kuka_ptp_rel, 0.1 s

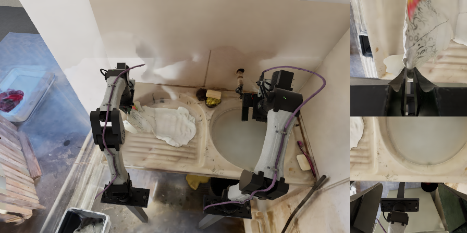R joints -12 85 111 -87 -5 -11, 275 -279 325, 49 -1 -87, 0 -100 1, 87. L joints 7 112 104 -73 0 4, 371 279 151, 15 2 -99, 6 -100 -1, 9. Camera -185 7 998, 54 3 -84, 10 -100 2

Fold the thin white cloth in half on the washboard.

L: PTP_REL {A1 0.27, A2 0.87, A3 1.21, A4 -0.41, A5 0.09, A6 0.69}
L: GRIP(0.0)
